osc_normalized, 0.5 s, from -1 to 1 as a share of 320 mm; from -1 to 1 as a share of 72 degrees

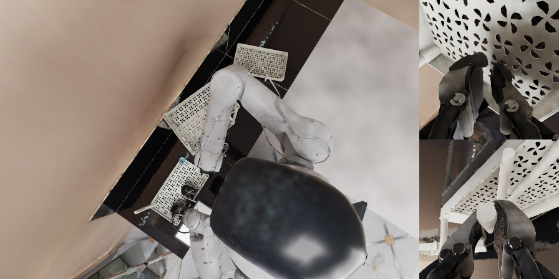R 285 -184 89, 14 -37 -92, 97 21 7, 10. L 310 173 56, 56 12 -82, -82 -1 -57, 3. Camera 210 -18 1196, 8 -16 -98, -91 -42 0

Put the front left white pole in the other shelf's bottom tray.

[0.027, -0.059, -0.072, -0.057, -0.041, 0.039, 1.00, 0.000, 0.000, 0.000, 0.000, 0.000, 0.000, 0.95]
